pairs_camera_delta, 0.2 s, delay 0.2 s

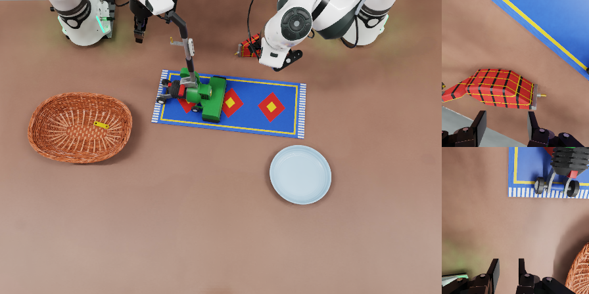R -263 -363 1036, -28 39 88, -5 91 -42, 27. L 138 -346 1052, -9 -19 98, -87 50 2, 51. Camera 1039, -2 -33 -94

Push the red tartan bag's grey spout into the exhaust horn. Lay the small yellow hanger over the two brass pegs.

R: position x=-31 y=+26 z=-14 rotation rx=+3.7 ry=+10.4 rz=+5.5 grip=-1 | L: position x=+12 y=-22 z=-6 rotation rx=-6.5 ry=+2.3 rz=+22.4 grip=+1
